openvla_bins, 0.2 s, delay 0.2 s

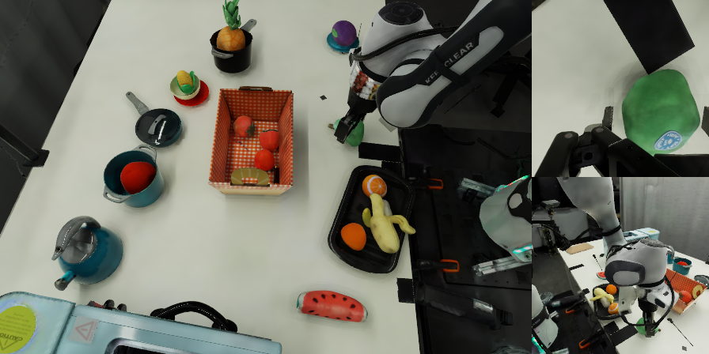R 217 -120 874, -2 45 89, -63 68 -36, 82. Camera 748, 2 -46 -89

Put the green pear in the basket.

128 128 128 128 128 128 235
